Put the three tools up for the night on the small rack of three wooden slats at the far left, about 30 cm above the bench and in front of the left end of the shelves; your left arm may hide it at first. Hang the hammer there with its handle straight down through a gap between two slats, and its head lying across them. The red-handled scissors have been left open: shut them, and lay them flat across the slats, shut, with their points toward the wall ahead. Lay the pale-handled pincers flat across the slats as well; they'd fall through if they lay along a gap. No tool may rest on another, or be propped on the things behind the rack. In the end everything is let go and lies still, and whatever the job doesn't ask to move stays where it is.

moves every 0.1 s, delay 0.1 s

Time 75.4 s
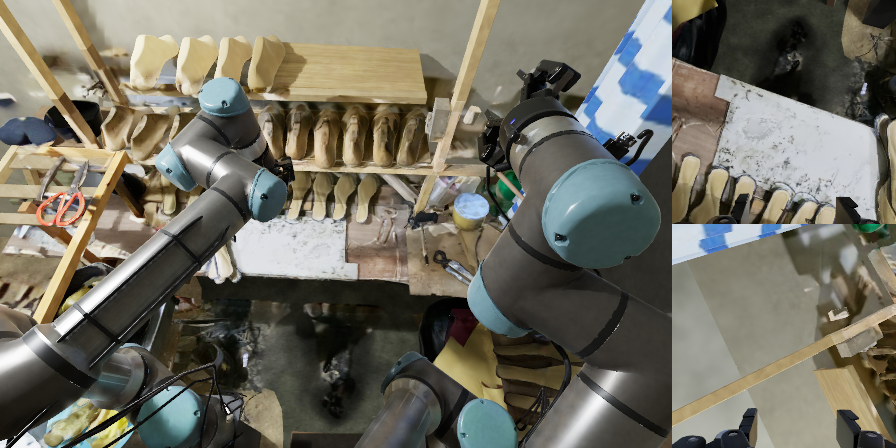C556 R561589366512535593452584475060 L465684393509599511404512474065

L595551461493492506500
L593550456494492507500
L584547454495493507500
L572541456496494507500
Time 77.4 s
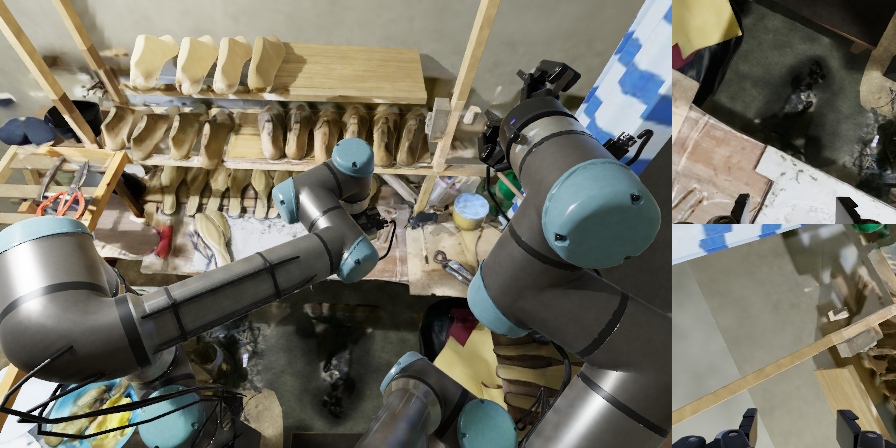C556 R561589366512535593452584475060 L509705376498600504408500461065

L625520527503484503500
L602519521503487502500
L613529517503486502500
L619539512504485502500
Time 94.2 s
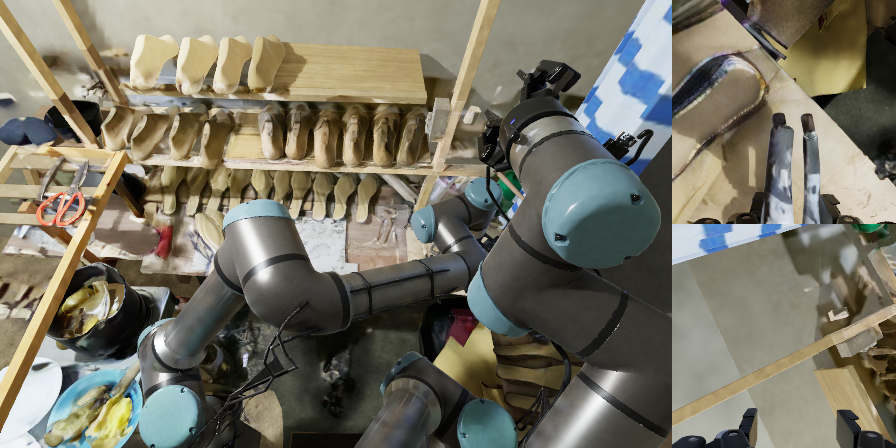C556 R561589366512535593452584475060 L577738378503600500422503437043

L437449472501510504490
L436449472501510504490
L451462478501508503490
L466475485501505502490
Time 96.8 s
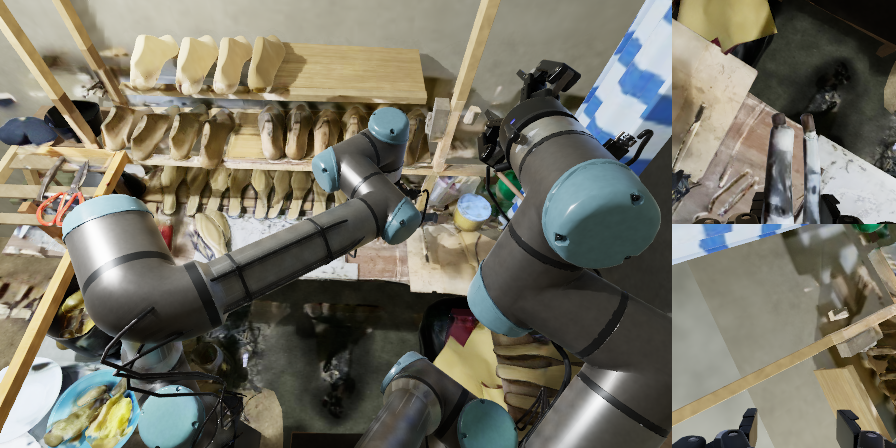C556 R561589366512535593452584475060 L520699390500600502409501459043

L375441521501513500490
L397453514501510500490
L381447508501512500490
L370445498501513500490
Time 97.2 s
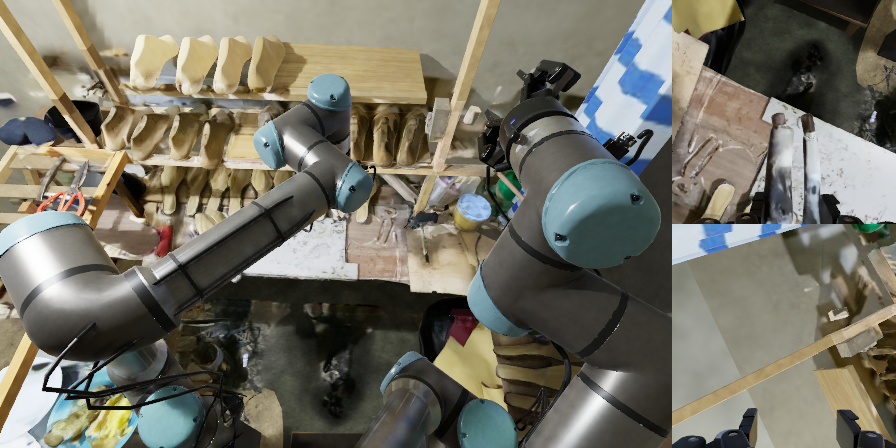C556 R561589366512535593452584475060 L494686396501600503405502468043

L395456496501511500490
L383453486501512500490
L376452475502513500490
L401462477501510500490
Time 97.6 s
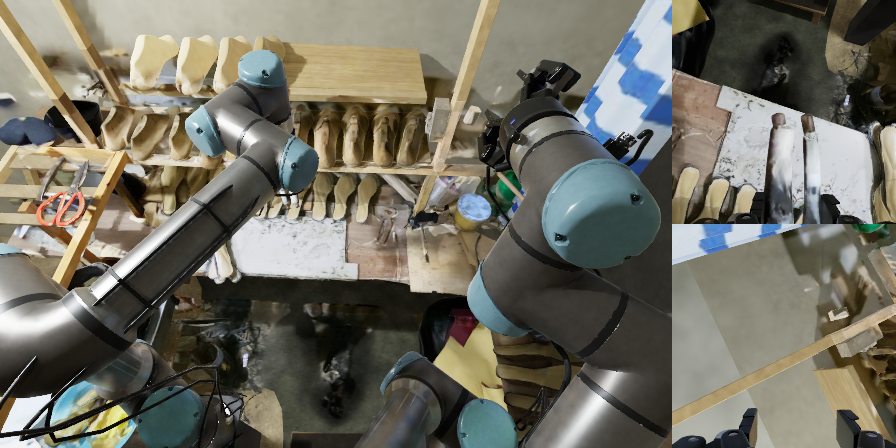C556 R561589366512535593452584475060 L462673395501600504402502479043

L394461467502511501490
L392461458502512501490
L388461447502513501490
L412470456501510501490
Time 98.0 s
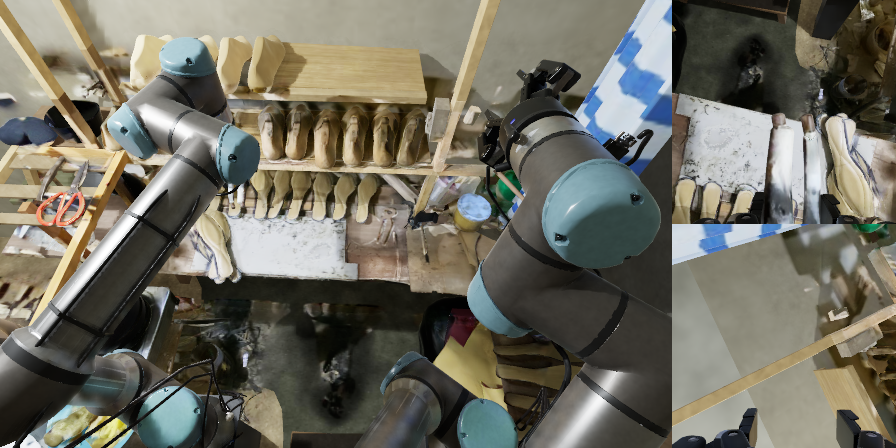C556 R561589366512535593452584475060 L436663387501600505401502489043

L417472451501510501490
L425476449501510501490
L429478446501510501490
L436480447501509501490
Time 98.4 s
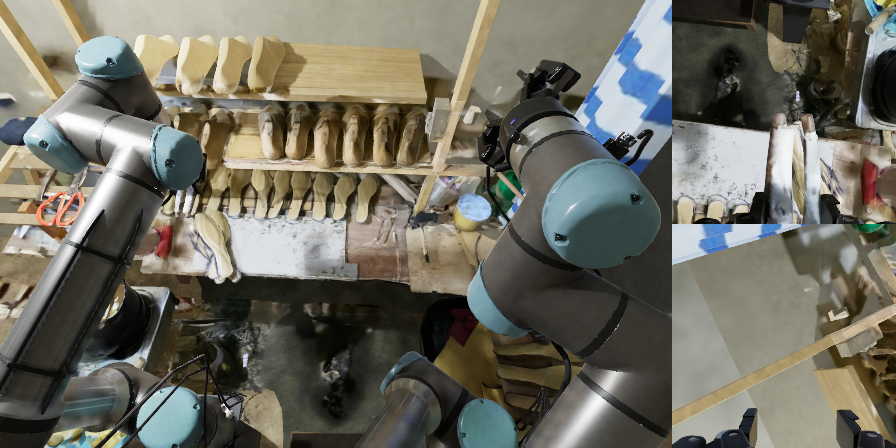C556 R561589366512535593452584475060 L416657375501600506400501497043

L448484453501508501490
L462489464501506501490
L476493477501504501490
L486496487
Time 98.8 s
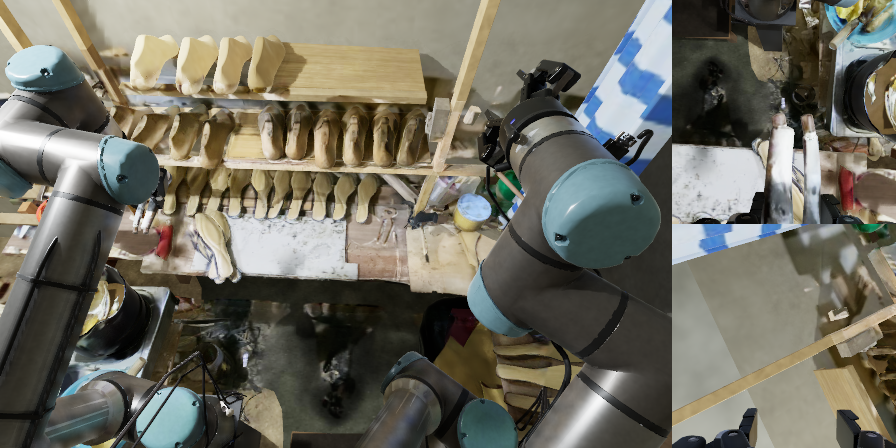C556 R561589366512535593452584475060 L405653365501600507400500503043

L493498494
L496499497
L498499499
hold
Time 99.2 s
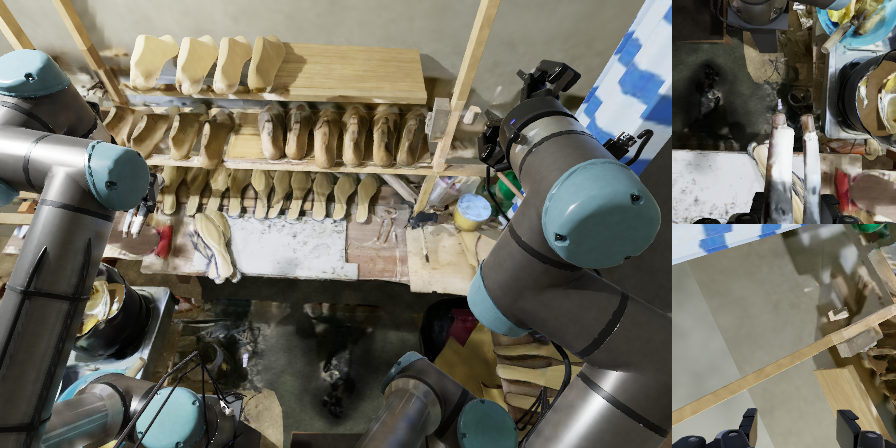C556 R561589366512535593452584475060 L402652363500600507400500505043

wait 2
L496499505
L485496519
L468493540
L444493564499500500490
L414496585
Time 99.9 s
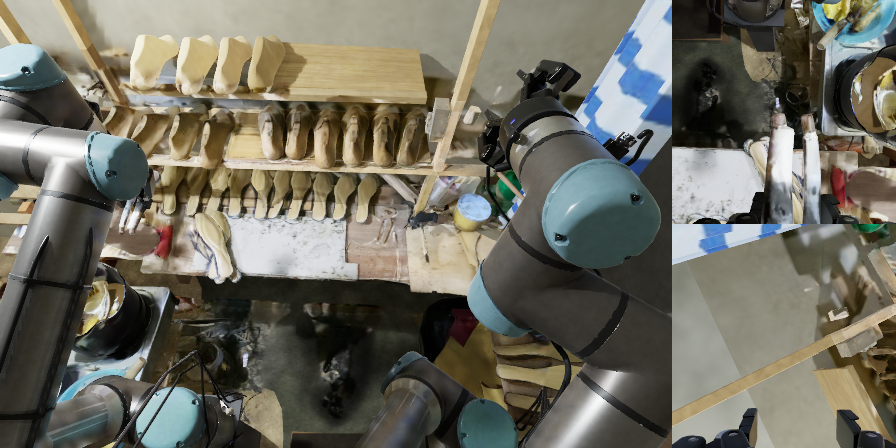C556 R561589366512535593452584475060 L399652367500600507400500505043

L424499571
L396507578498500500490
L366519578
L386518561
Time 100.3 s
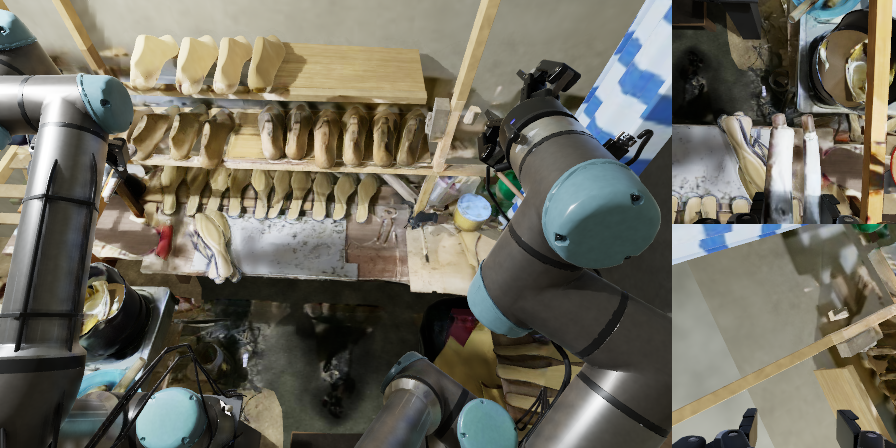C556 R561589366512535593452584475060 L376651388500600506400500505043

L356531558498501500490
L390526538
L363538532
L395531520
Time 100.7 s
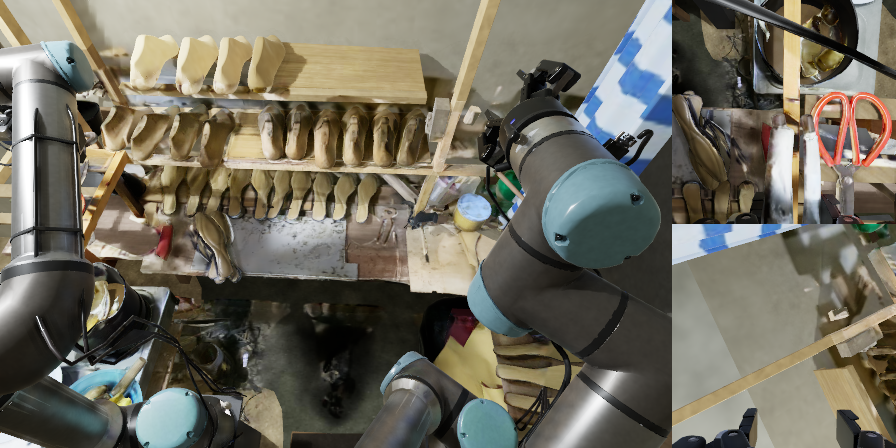C556 R561589366512535593452584475060 L346657401500600504400500505043

L371541513
L401533507
L386540499
L388542492
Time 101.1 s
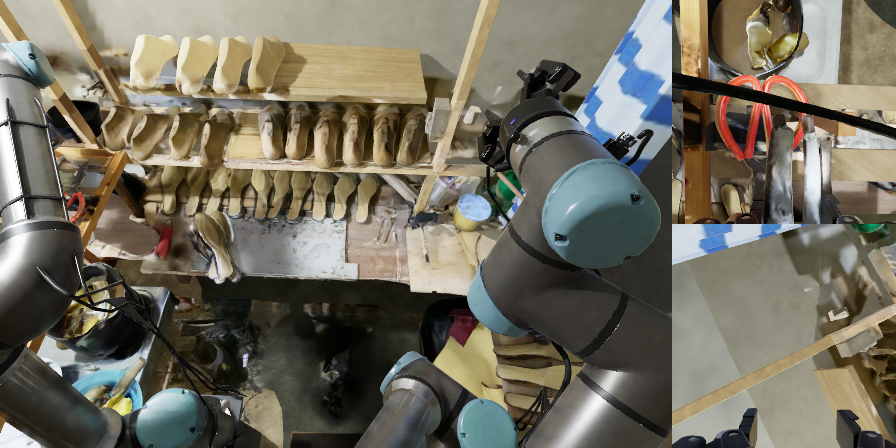C556 R561589366512535593452584475060 L318666404500600504400500506043

L402538490
L428529491
L455519494
L476511497
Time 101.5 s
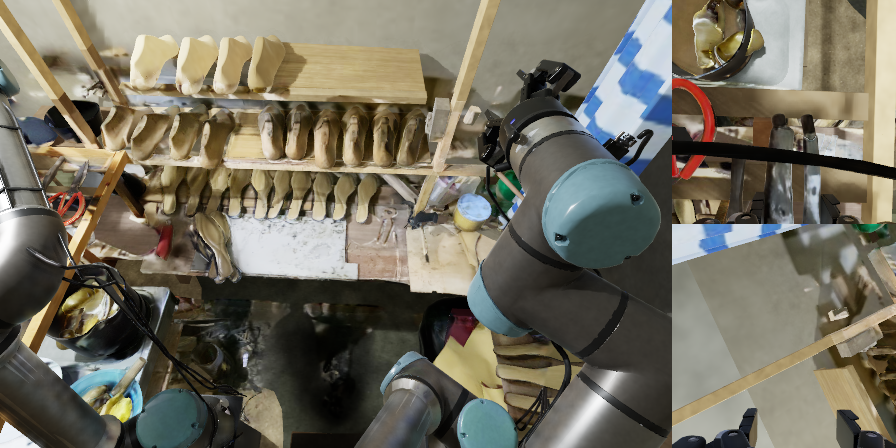C556 R561589366512535593452584475060 L297674402500600504400500506043

L488506499
L495502500
hold
L502499501
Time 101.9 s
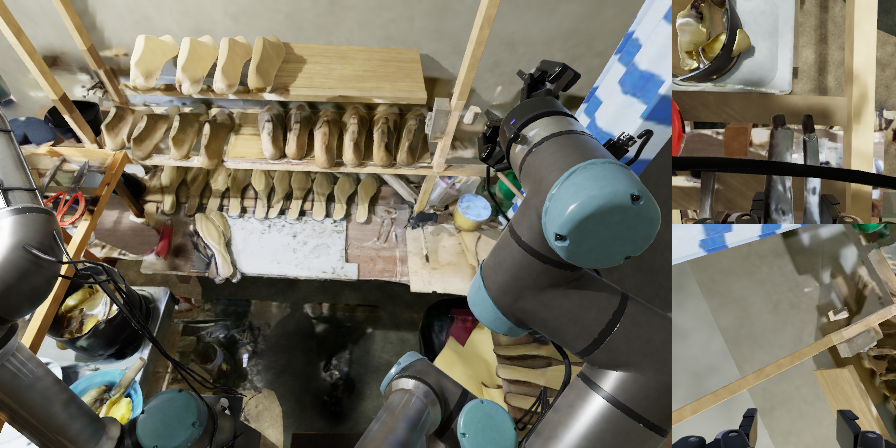C556 R561589366512535593452584475060 L293676402500600504400500506043

L504499501
L504499501
L504499501
L504499501
L504499501
L505499501
L505499501
L504498501
L503498501
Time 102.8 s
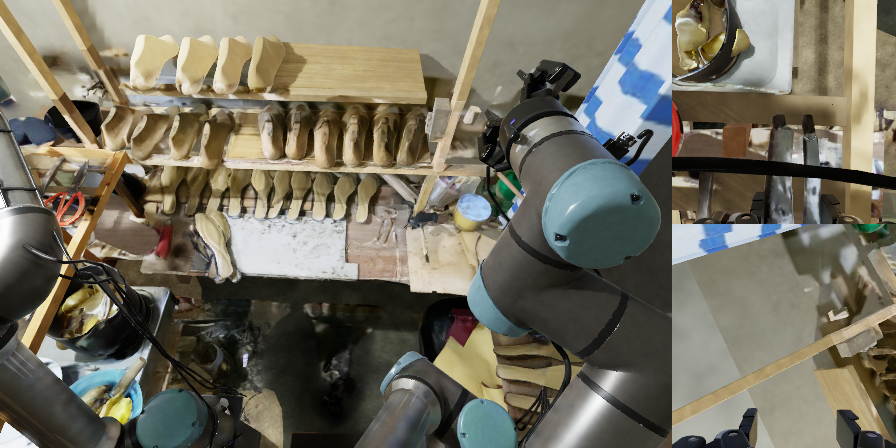C556 R561589366512535593452584475060 L293676402500600504400500506043

L503498501
L502498500
L502498500
L502498500
L502498500
L502498500
L502498500
L502498501
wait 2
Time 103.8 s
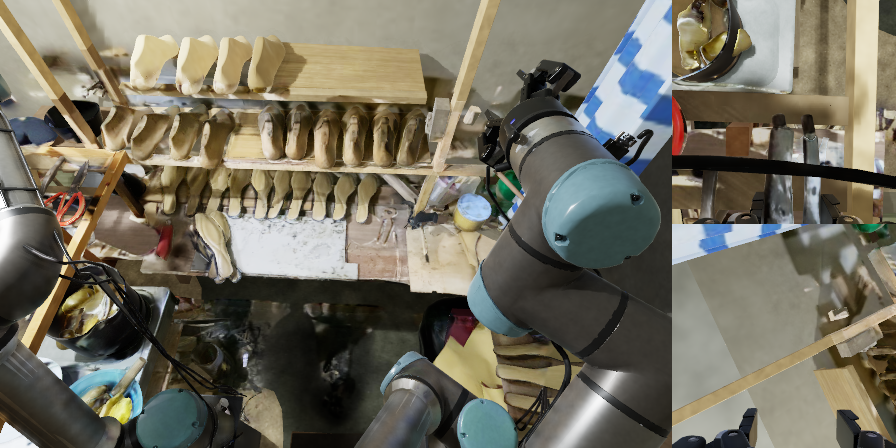C556 R561589366512535593452584475060 L294676402500600504400500506043

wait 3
L500504504
L500508508
L500512511
L500513511
L500514511
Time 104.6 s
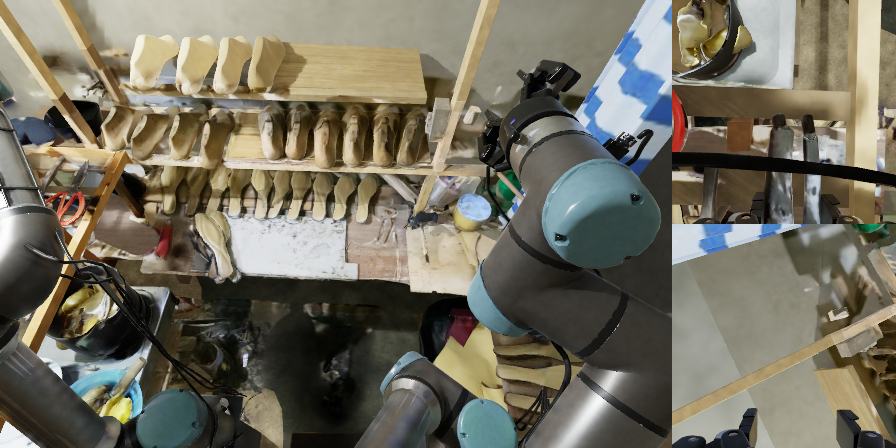C556 R561589366512535593452584475060 L294677404500600504400500506043

L500514511
L500514511
L500513510
L500513510
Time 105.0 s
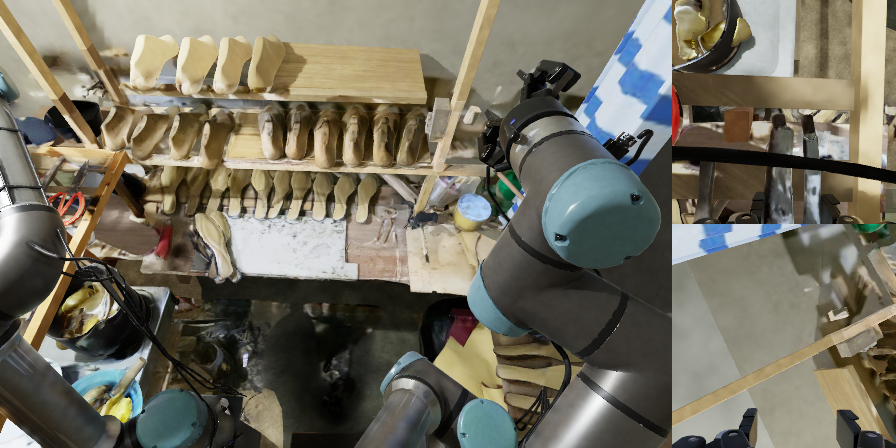C556 R561589366512535593452584475060 L294679406500600504400500506043

L500510507
L500510506
L499510505
L499510505
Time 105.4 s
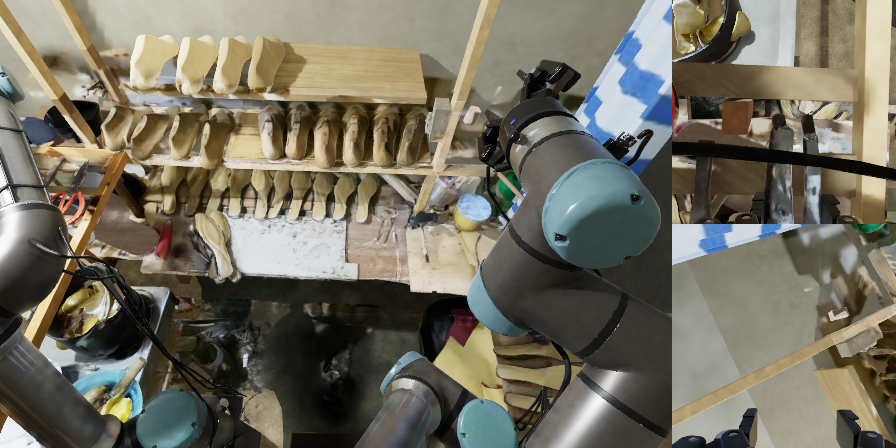C556 R561589366512535593452584475060 L294681408500600504400500506043

L499510504
L500510504
L500509503
L500509502
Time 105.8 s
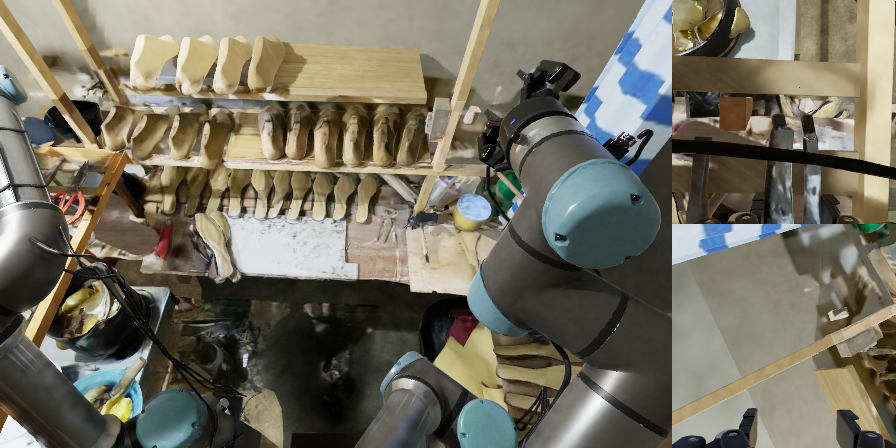C556 R561589366512535593452584475060 L294683409500600504400500506043

L500508502
L500508501
L499508501
L499508500
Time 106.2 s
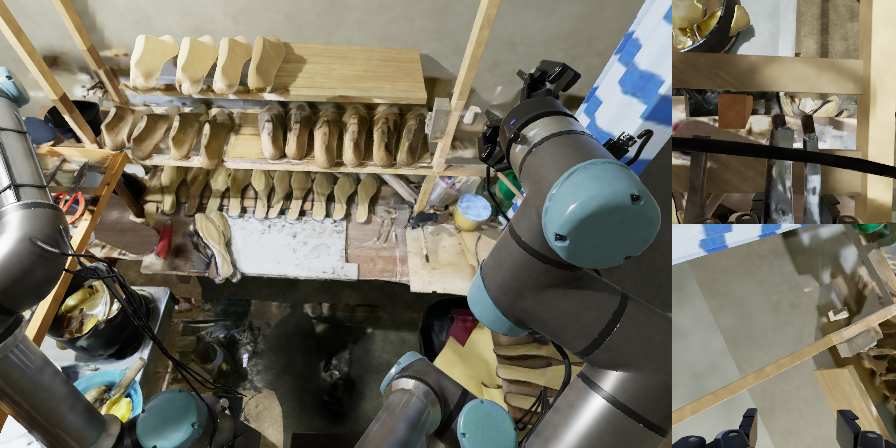C556 R561589366512535593452584475060 L294684409500600504400500506043

L499508500
L499507500
L500507500
L500506500
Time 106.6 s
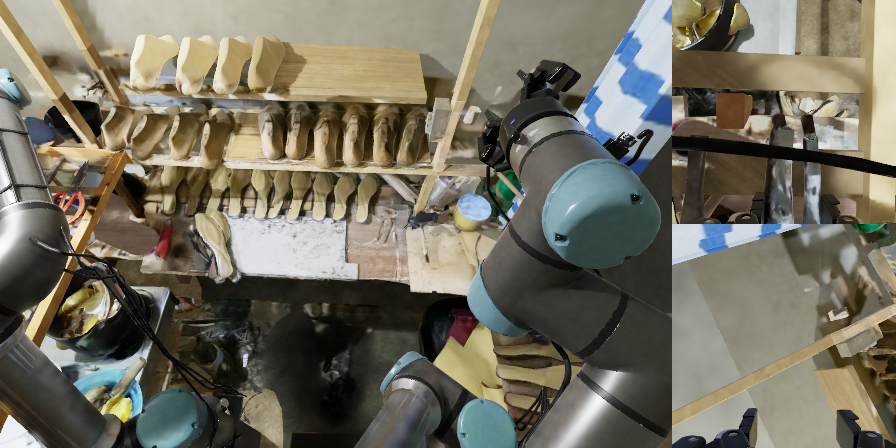C556 R561589366512535593452584475060 L294685409500600504400500506043

L500506500
L500506500
L500506500
L499506500
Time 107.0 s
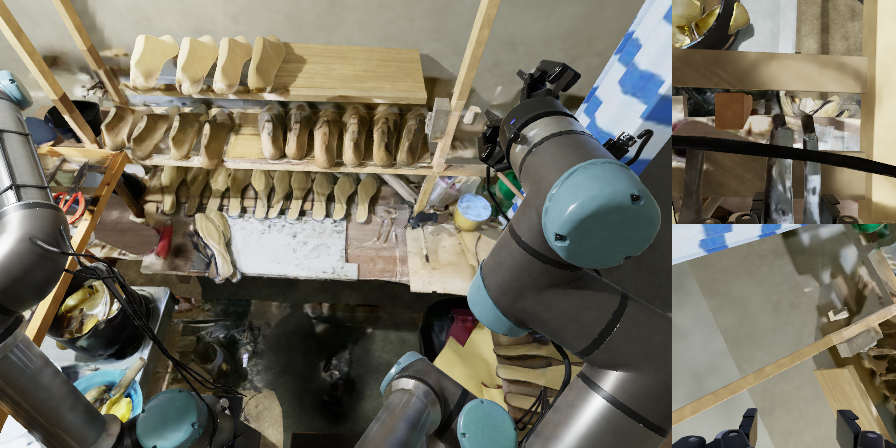C556 R561589366512535593452584475060 L294686409500600504400500506043

L499506500
L499505499
L500504499
L500503499
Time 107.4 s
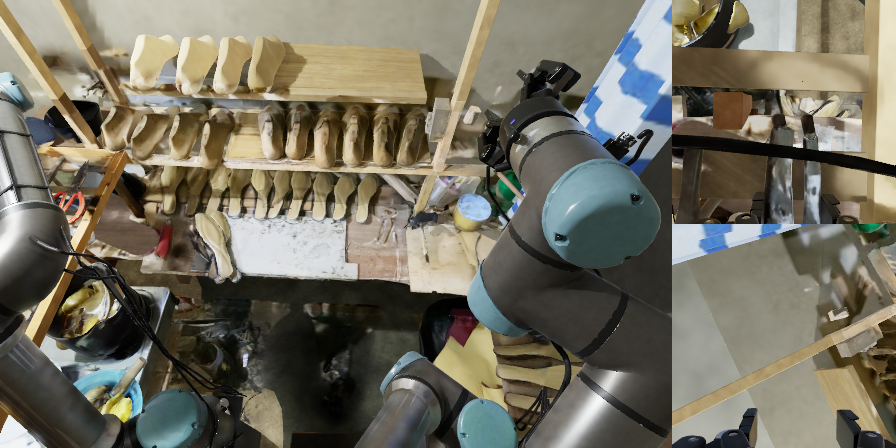C556 R561589366512535593452584475060 L294687409500600504400500506043

L500502499
hold
hold
hold
L499501500500500500515
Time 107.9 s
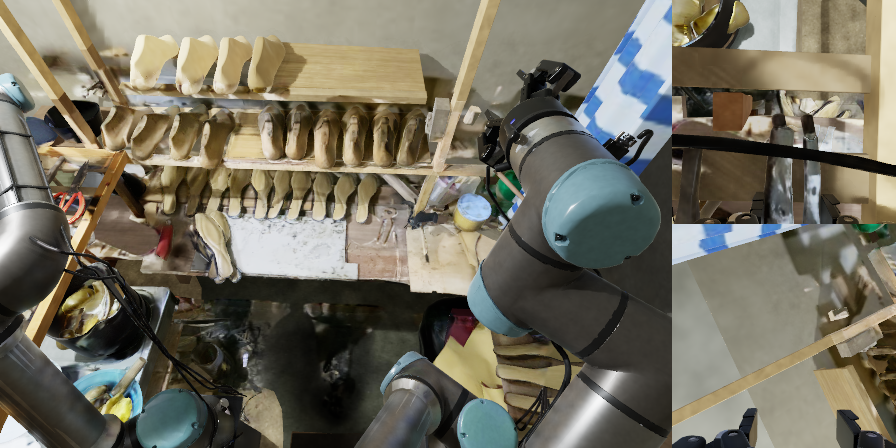C556 R561589366512535593452584475060 L294688409500600504400500506043

L499500500500500500515
L499500500500500500515
L499500500500500500515
L499500500500500500512
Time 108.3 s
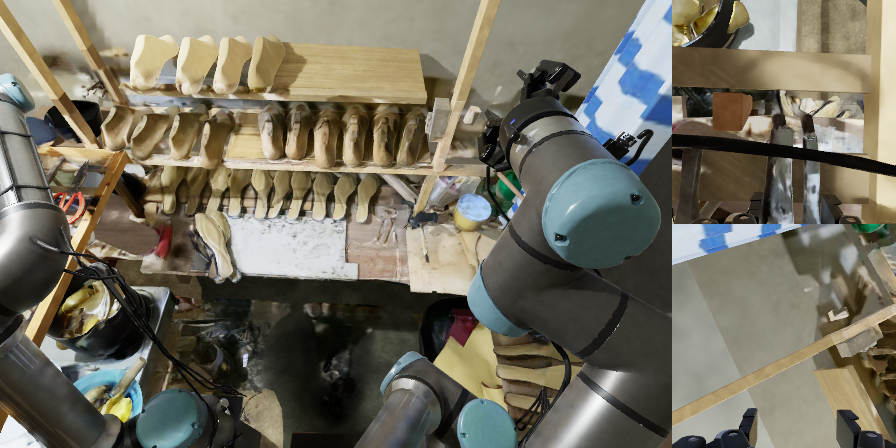C556 R561589366512535593452584475060 L294688409500600504400500506058

hold
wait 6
L501489500
L501476500
L507462494503500500505
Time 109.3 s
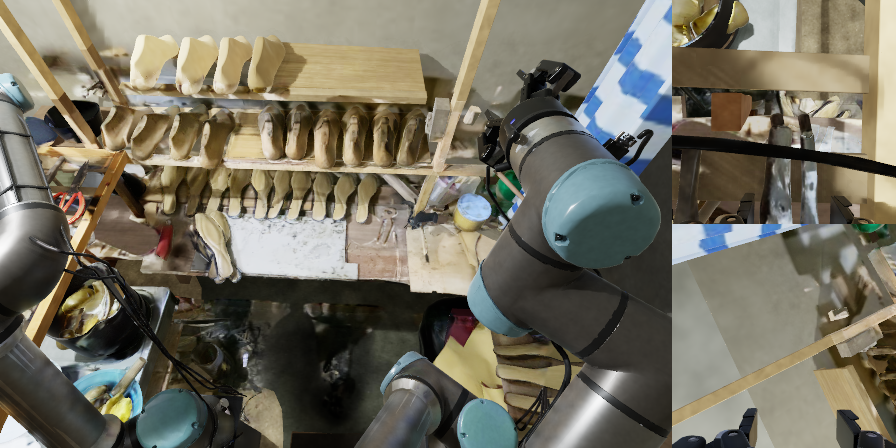C556 R561589366512535593452584475060 L294686409500600504400500506058

L513452489507500499505
L524445479513500499513
L532438471518499499513
L538437466522499499517
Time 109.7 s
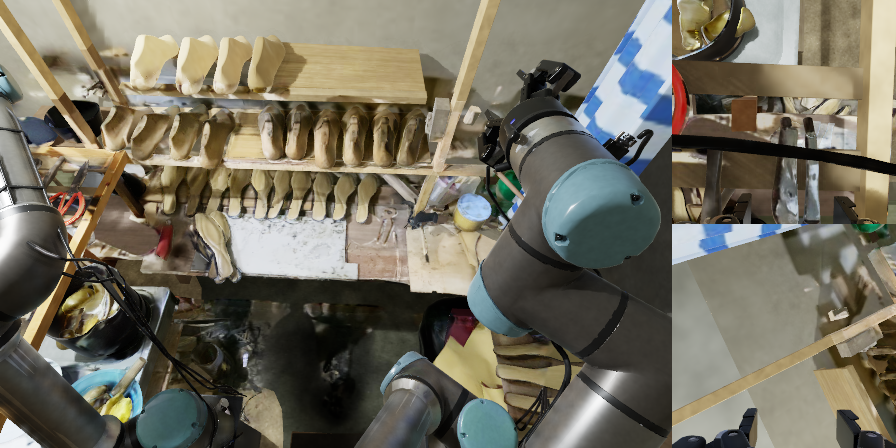C556 R561589366512535593452584475060 L298675406501599510400500506063

L542436463524499499516
L544435461525499499517
L545435460525499499517
L535450469519499500509
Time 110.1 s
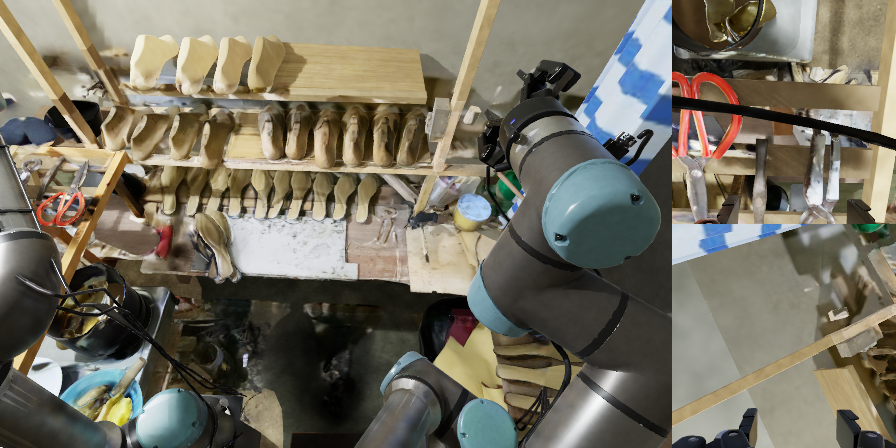C556 R561589366512535593452584475060 L307660397502595530400500505080

L524466478513500500508
L514480487508500500500
L508490493504500500500
L504495497
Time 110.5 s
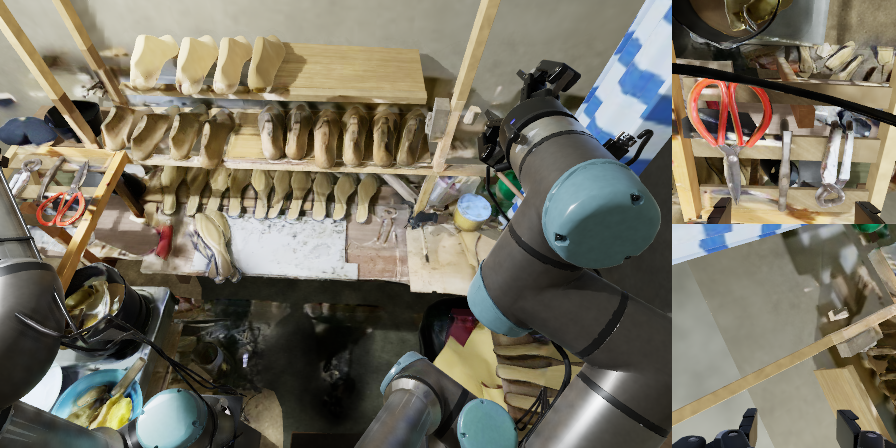C556 R561589366512535593452584475060 L313652392502592540400500504088

L502497498
L502498499
L501498499
hold
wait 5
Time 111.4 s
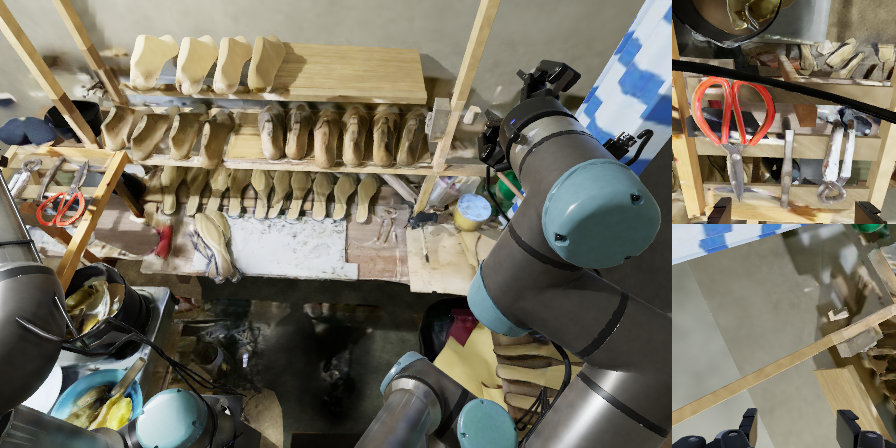C556 R561589366512535593452584475060 L313651392502591541400500504088

hold
hold
hold
hold
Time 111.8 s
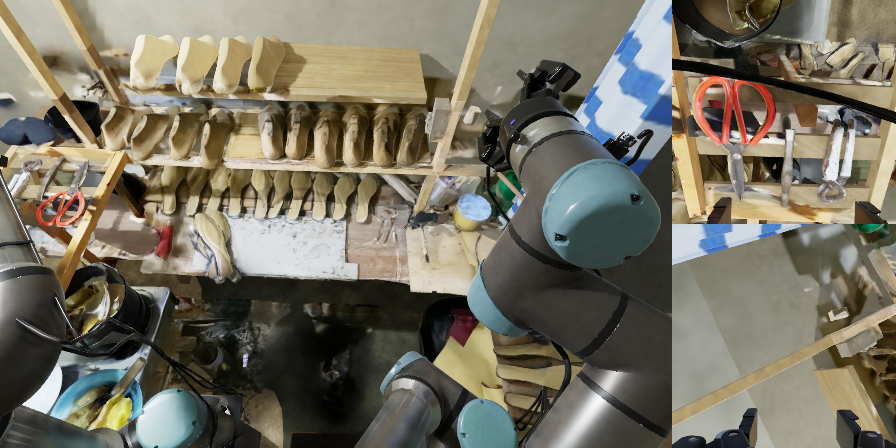C556 R561589366512535593452584475060 L313651392502591541400500504088

hold
hold
hold
hold
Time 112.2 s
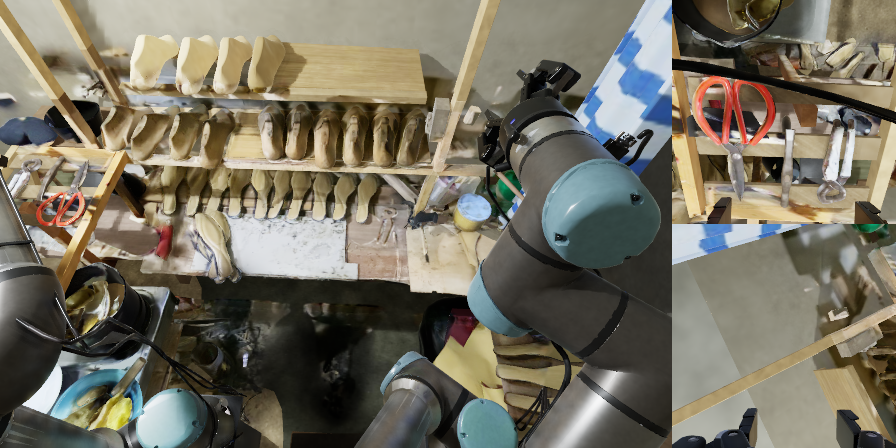C556 R561589366512535593452584475060 L313651392502591541400500504088

done
